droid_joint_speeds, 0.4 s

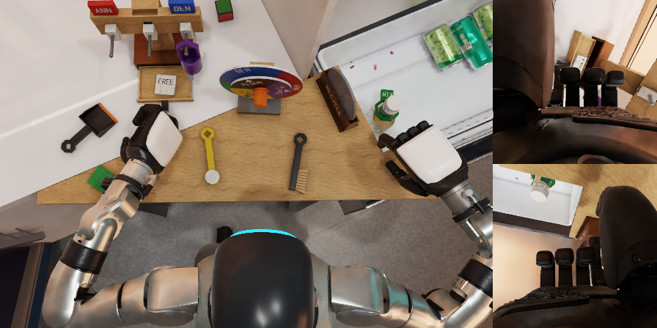R joints 19 -59 -45 10 -26 -68 14, 244 -257 78, 16 57 -81, 73 48 49, 34, tips -65 75 186, -70 127 192, -56 85 122, -74 95 116, -93 101 109. L joints 19 73 18 -33 75 -21 -13, 312 239 30, 51 30 -81, -56 83 -4, 81, tips -25 -45 201, -26 -145 207, -29 -83 134, -49 -87 131, -70 -93 128. Camera 81 27 878, 18 0 -98, -1 -100 0

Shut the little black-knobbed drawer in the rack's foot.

[0.00, 0.00, 0.00, 0.00, 0.00, 0.00, 0.00, 0.64, 0.000, 0.000, 0.000, 0.000, 0.000, 0.000, 0.000, 0.000, 0.000, 0.000, 0.000, 0.000, 0.000, 0.000, 0.000, -0.27, -0.52, 0.16, 0.02, 0.17, -0.61, -0.15, 0.07, 0.000, 0.000, 0.000, 0.000, 0.000, 0.000, 0.000, 0.000, 0.000, 0.000, 0.000, 0.000, 0.000, 0.000, 0.000]
